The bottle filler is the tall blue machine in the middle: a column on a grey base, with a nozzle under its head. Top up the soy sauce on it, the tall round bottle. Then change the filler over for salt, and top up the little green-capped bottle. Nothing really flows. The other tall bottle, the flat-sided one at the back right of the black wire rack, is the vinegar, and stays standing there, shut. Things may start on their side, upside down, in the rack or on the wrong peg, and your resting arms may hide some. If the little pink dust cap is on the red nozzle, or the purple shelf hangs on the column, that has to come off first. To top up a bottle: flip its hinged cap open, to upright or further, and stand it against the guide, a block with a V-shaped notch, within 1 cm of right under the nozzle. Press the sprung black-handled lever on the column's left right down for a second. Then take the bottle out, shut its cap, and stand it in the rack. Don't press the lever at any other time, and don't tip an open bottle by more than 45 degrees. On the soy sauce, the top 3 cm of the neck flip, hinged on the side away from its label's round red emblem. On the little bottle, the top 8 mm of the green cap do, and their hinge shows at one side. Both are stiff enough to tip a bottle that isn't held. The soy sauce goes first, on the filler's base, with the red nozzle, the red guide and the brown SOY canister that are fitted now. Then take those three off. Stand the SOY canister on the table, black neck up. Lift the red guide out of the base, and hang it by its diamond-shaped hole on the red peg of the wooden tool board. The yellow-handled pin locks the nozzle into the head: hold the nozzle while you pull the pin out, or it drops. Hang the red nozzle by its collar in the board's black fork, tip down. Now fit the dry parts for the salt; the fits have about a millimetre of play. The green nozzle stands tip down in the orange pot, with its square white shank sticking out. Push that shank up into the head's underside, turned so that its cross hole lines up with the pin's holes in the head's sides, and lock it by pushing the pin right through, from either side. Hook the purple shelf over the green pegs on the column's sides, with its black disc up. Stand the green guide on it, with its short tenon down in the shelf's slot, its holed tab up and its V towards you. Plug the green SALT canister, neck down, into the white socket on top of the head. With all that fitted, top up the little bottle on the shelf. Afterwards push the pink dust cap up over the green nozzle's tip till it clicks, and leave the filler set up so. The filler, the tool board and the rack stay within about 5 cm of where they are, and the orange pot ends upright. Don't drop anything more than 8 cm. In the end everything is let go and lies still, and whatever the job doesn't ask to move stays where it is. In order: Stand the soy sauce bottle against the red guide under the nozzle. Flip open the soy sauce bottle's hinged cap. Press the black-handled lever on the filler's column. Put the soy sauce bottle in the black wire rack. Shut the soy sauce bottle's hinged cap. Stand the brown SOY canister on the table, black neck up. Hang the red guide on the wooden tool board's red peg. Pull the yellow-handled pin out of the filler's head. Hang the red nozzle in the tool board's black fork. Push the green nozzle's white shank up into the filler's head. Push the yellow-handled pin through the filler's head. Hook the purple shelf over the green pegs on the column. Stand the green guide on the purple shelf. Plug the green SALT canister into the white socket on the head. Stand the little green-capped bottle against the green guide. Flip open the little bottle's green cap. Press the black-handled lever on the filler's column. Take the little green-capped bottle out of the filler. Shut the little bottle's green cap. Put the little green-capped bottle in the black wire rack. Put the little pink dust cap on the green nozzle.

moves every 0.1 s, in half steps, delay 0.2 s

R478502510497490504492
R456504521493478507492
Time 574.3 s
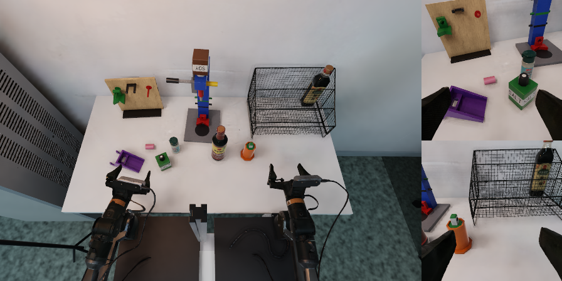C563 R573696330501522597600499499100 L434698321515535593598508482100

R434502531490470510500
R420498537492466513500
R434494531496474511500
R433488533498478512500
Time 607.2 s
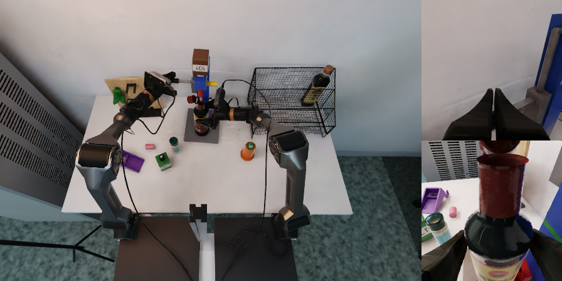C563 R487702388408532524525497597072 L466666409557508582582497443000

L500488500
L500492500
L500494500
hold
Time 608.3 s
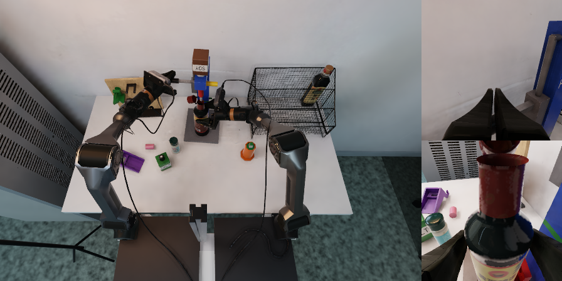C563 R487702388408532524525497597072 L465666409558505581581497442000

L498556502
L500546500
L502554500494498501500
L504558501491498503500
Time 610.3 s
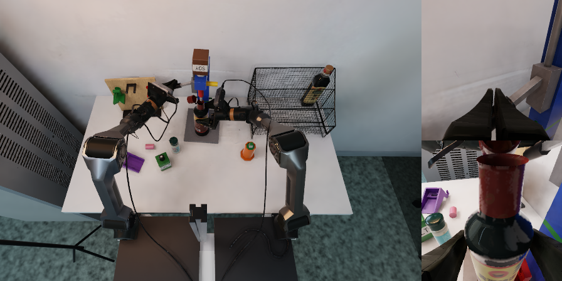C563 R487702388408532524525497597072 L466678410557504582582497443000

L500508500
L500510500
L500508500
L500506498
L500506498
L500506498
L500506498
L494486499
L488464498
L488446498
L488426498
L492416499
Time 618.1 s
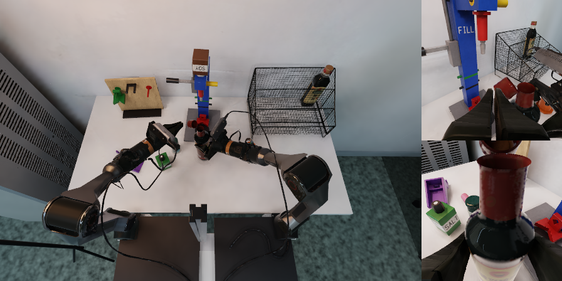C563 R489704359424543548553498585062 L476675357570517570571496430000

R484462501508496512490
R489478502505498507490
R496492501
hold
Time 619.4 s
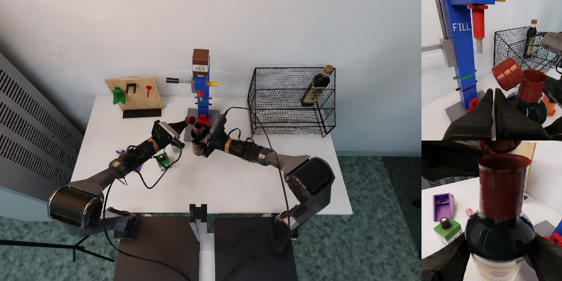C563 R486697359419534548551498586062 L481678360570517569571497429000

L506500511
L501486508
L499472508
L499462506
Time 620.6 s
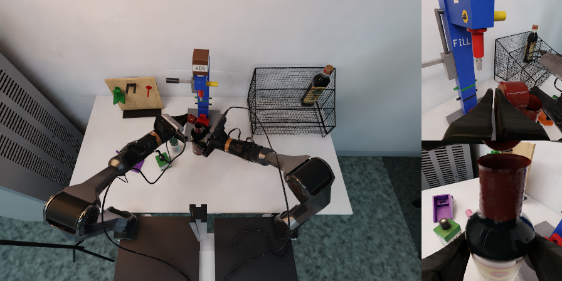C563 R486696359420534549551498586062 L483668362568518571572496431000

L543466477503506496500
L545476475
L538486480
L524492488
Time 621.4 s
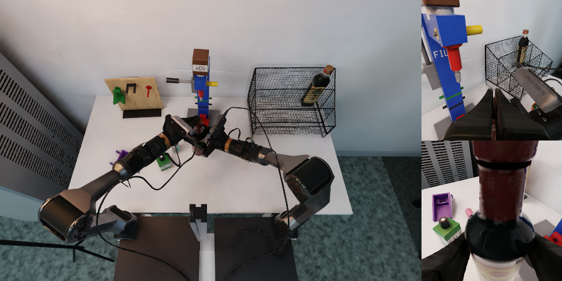C563 R486697359420535548551498586062 L493664356570517569570497429000

L511508498
L508514499
L506516501
L506512503
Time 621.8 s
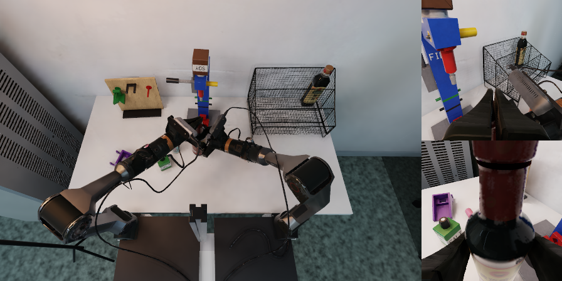C563 R486697359420535548551498586062 L494664355570516570571497429000

L504512503
L504512503
L504512503
L504512503
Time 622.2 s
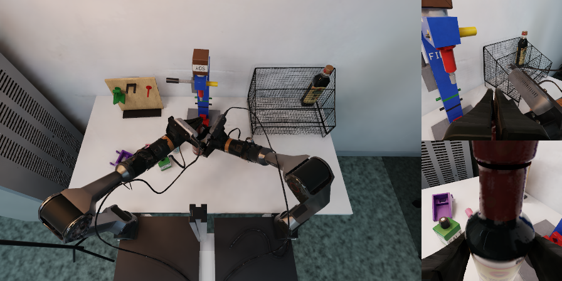C563 R486697359420535548551498586062 L494664355570516570571497429000

L502510502
L502508500
R498496500 L500508500
R498496500 L500506500
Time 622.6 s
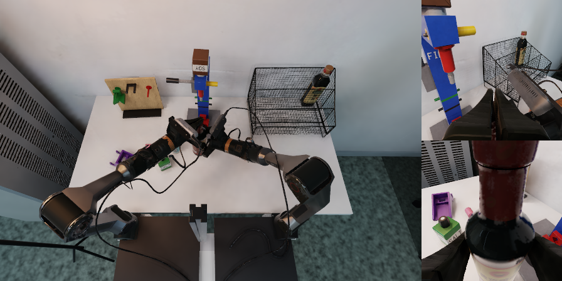C563 R487698359420535548551498586062 L495664355570516569570497429000

R498496500 L500506500
R500496500 L500504500
R500496500 L500504500
R500496500 L498504502
R498496500
R498496500
R498496500
R498496500 L500476500500498502540
R500496500 L500448498498498502540
R500496500 L498424512495490503540
L496402524495482503540
R500506500 L497390528500480500535
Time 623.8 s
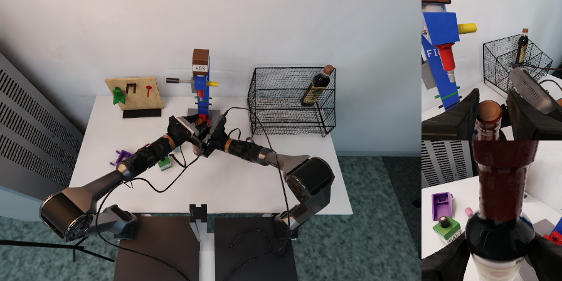C563 R486696359419534548551498586062 L495663356568522570572496431045

R518500513496510497490 L494388533502474498519
R534488526496518499490 L493392539502472498505
R545480532496524501490 L494402544502468500500
R569464549493538505490 L493404550506460499500
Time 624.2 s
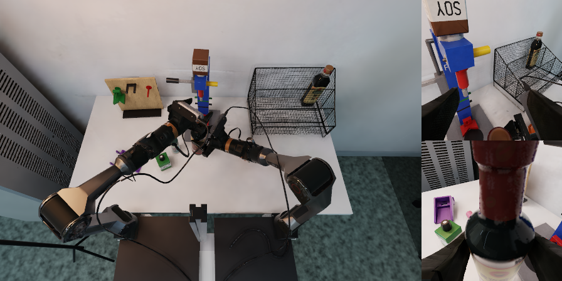C563 R488693360420532551553497585062 L495648364556526579582495443080

R589454560490548508490 L492402556509454497500
R593456561491548507490 L489410549511458496500
R590462556491544507490 L490422537511464496500
R581466549491538505490 L489432529511468494500
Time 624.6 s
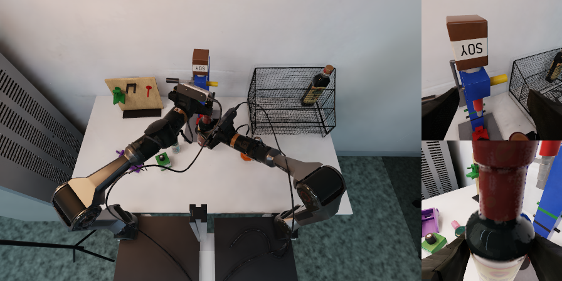C563 R498685368430529565568501573062 L495639372538526589592497461080

R557478534493526503490 L493444517511478496500
R555472536493526505490 L492448513511482494500
R558462539494530509490 L492450513511482494500
R565454544494534511490 L494448513511480494500
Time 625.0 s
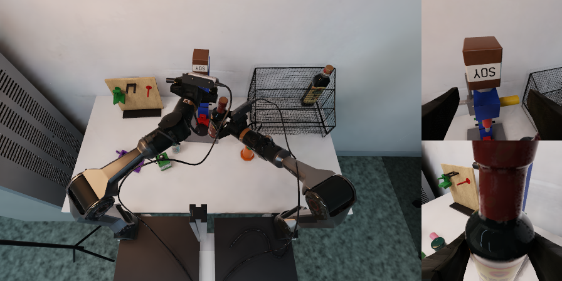C563 R509680374441530575579504561062 L495634377524524594597498475080

R573448547494536513490 L494452511511480494500
R573446545492534513490 L492456509511484494500
R572448543492532513490 L493458507509486493500
R574454541493530507490 L493462505509488495500
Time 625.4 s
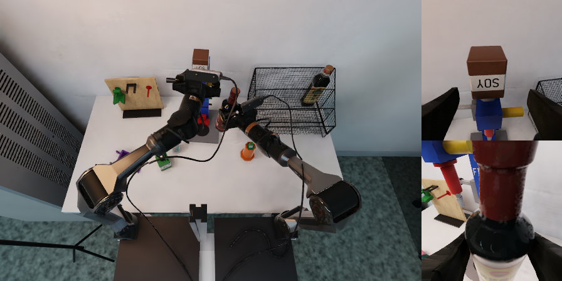C563 R521672382456529585590512543062 L495632380514522597599498487080

R578458540496526499490 L494462501509492495500
R581460538497524495490 L494464499509494495500
R564470531497518493490 L494464497509496495500
R564472529500516490490 L494464497509498495500
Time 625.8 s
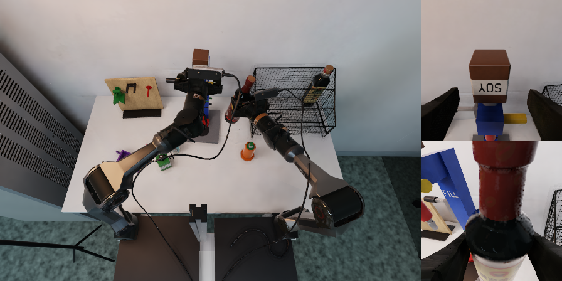C563 R532666388467531589594513530062 L495632381509521597600498491080

R570474530501516484490 L495464495507498495500
R581474534501518480490 L495466495507500495500
R568478528501516484490 L495472495507500495500
R568482530501514482490 L496482497
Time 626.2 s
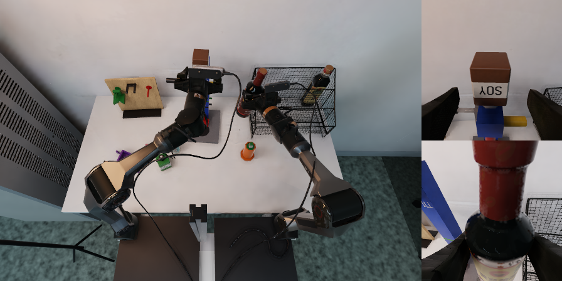C563 R543662392477532592597507521062 L495630381508519598600497492080

R571488535499514480490 L497486495
R578492540498516477490 L497490495
R561498533497512481490 L497490495
R553504532496510487490 L498494498
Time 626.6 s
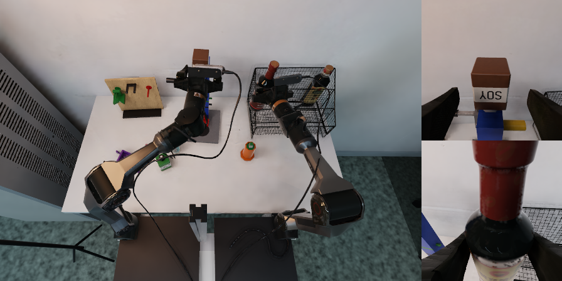C563 R554659397487532594599499514062 L495629381508518598600497492080

R545508530497510491490
R541508532497508493490
R540506529497508495490
R532502524499506494490
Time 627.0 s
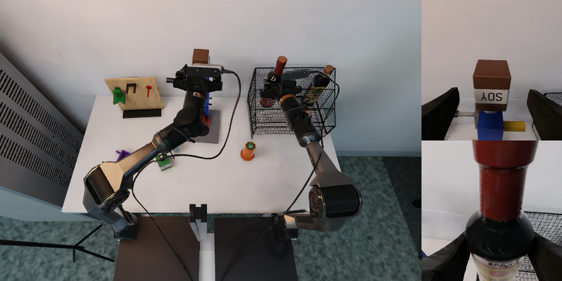C563 R563660401494534594599493508062 L494628381508517598600496492080

R525504519498506498490
R521506518500506502490
R519506518499506504490
R519506520499506504490
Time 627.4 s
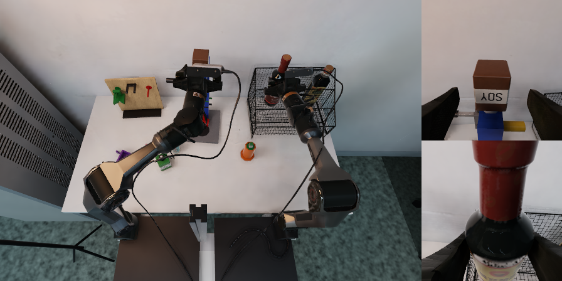C563 R566660403497535594600493506062 L494628381508517598600496492080

R517502519
R513496517
R510494514503504505490
R508496514503504509490
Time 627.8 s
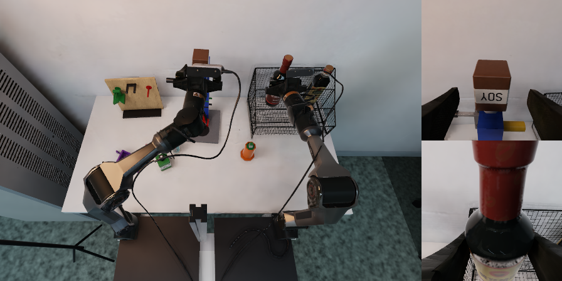C563 R568663405499536593600495503062 L494628381508517598600496492080

R506494511503502507490
R506494511
R505492509
R505492509
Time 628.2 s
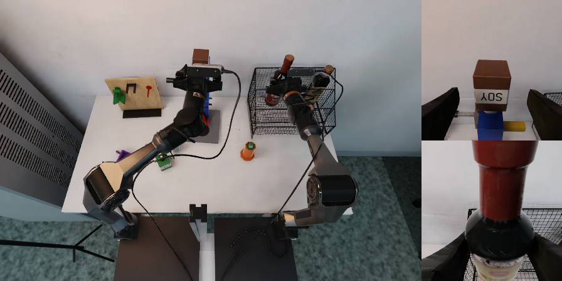C563 R568663406498536593600499502062 L494628381508517598600496492080

R505492509
R507492509
R505492507
R503494505
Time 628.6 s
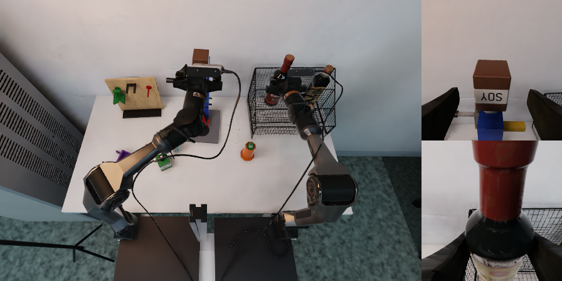C563 R568663406498536593600499503062 L494628381508517598600496492080

hold
hold
hold
hold
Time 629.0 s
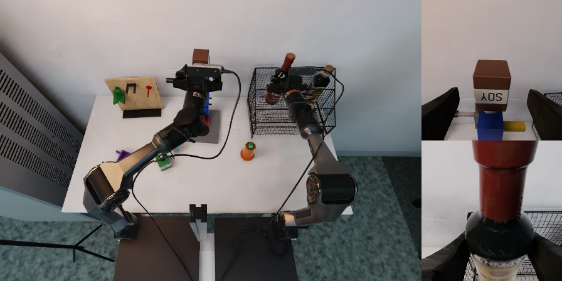C563 R569662407498535594600498502062 L494628381508517598600496492080

hold
hold
R500522500
R500542502
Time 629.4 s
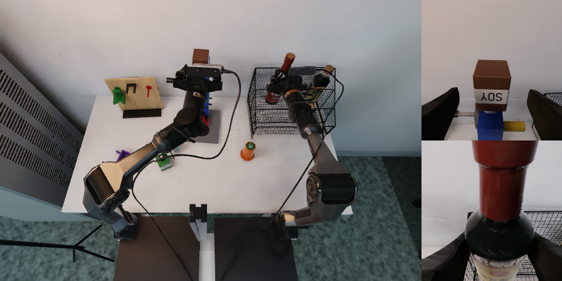C563 R569662407498535594600498503062 L494628381508517598600496492080

R501564504
R502582502498502498490
R502594502
R502596502
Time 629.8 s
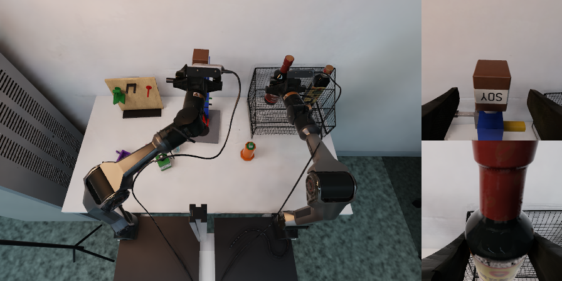C563 R569670408498533594600498502062 L494628381508517598600496492080

R498592502
R494582501498498498490
R492556499
R492546499
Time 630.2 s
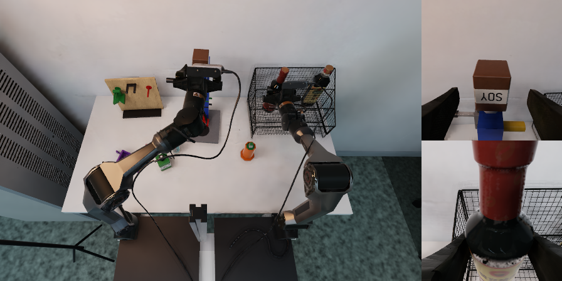C563 R570683409500534594600497501062 L494628381508517598600496492080

R492542499
R492532497
R492532497
R493532495
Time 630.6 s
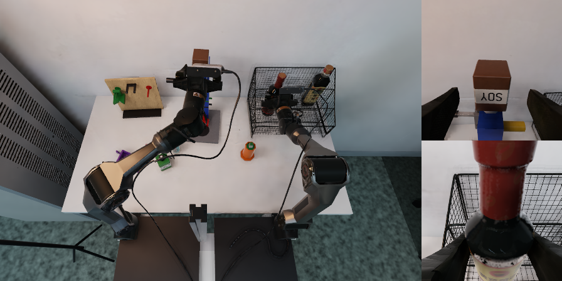C563 R570689409500534594600497501062 L494628381508517598600496492080

R493526495
R493526493
R493526493
R493528493500498500490
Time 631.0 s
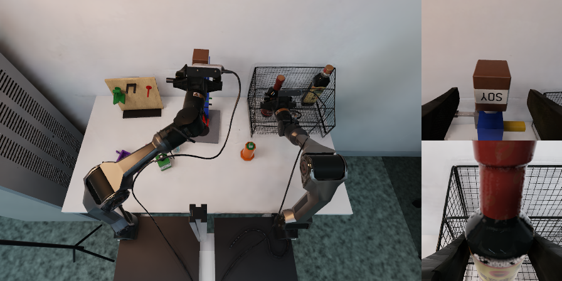C563 R570692409500534594600497501062 L494628381508517598600496492080

R493530493
R493530493
R493526493
R493520493
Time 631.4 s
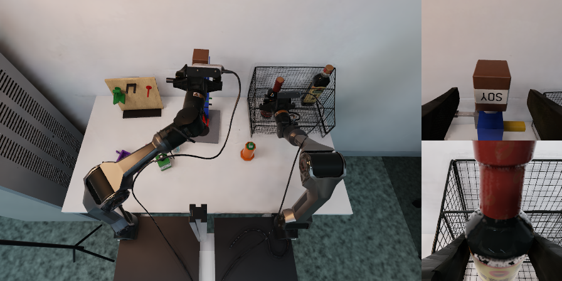C563 R570694409500533594600497501062 L494628381508517598600496492080

R491516492
R491512492
R492512490
R492512490498498500530
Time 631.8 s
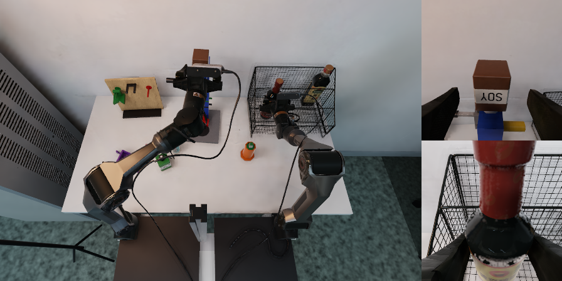C563 R570696409500533594600497501062 L494628381508517598600496492080

R491512492498498500530
R493518491494498499521
R495574481474498499500
R496594479466498498500
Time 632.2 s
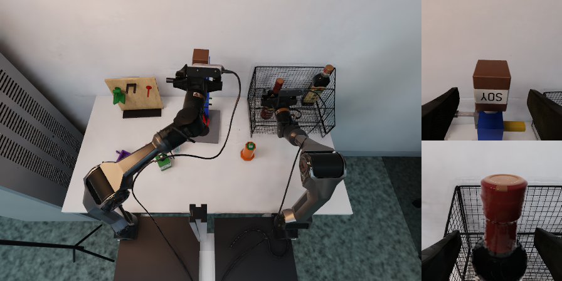C563 R570683412500518598600497500090 L494628381508517598600496492080

R497586481470498499500
R496568485476498500500
R500542490484500499500
R501518494492500499500
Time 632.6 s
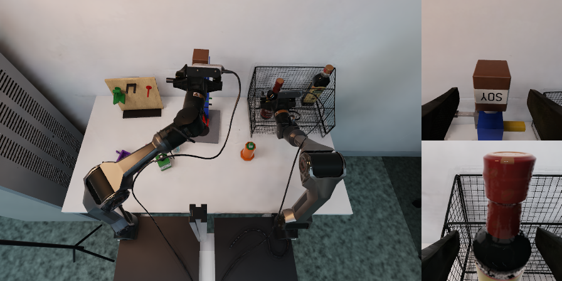C563 R569693409499529596600496502090 L494628381508517598600496492080

R500506498
hold
hold
hold
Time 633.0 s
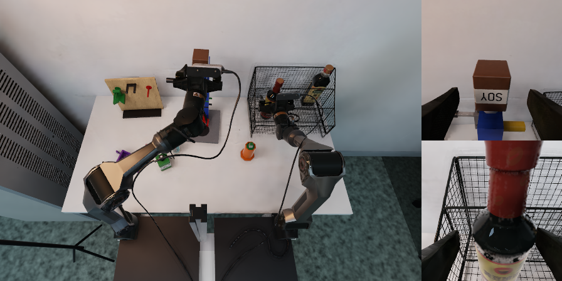C563 R569695409499532595600496502090 L494628381508517598600496492080

L499498520
L497498538502498500500
L500498545504498503500
L500510547
L503514541
L502512535
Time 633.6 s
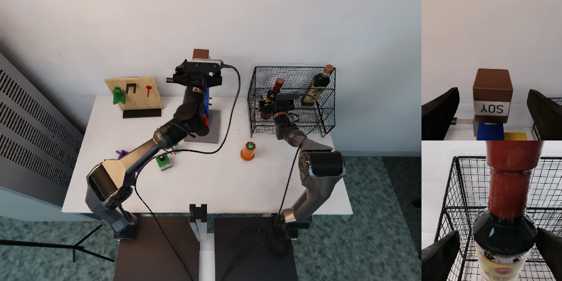C563 R569695409499532595600496502090 L494626386508515599600495492080

L503512529
L504512525
L502514525
L502514525
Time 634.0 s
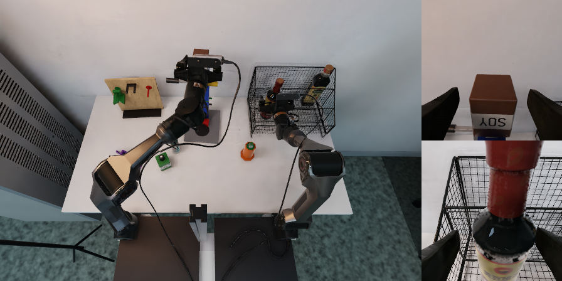C563 R569695409499532595600496502090 L495626390508514599600496492080

L502514525
L503512519
L502512513
L501512508
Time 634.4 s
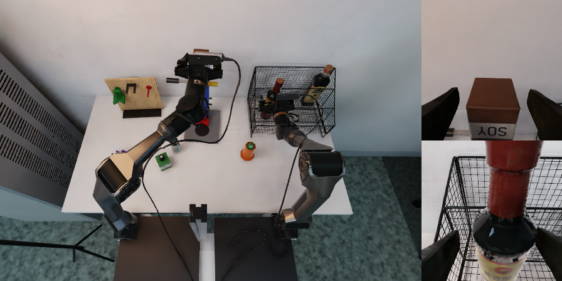C563 R569695409499532595600496502090 L495627393508514599600496493080

L501512508
L501510508498500500460
L501510508498500500460
L501510506498500500471
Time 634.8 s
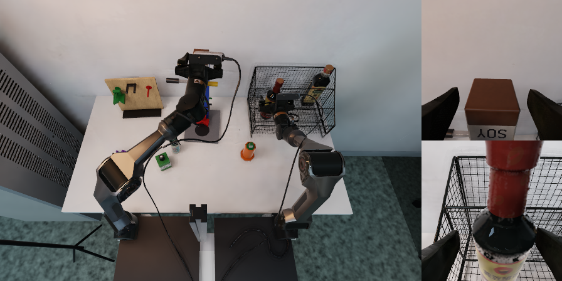C563 R569695409499532595600496502090 L495627393508514599600497492066

L501508504498500500488
L502508502498500500487
L502508502498500500487
L502506502
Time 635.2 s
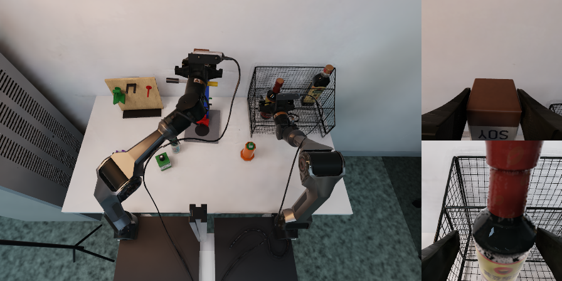C563 R569695409499532595600496502090 L495627393508515599600496492050

L502506502
L502506502
L502506502
L502506502
L502504502
L502504502
L502504502
L502498502
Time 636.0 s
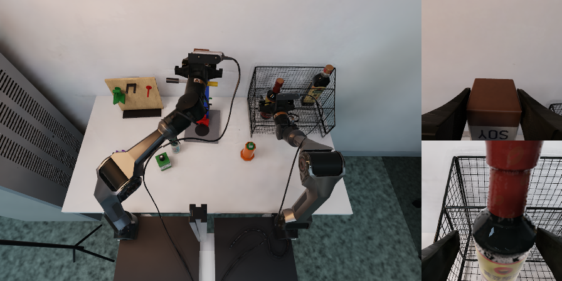C563 R569695409499532595600496502090 L495627393508515599600496492050

L502492500
L500490500
L500486500
L500480500
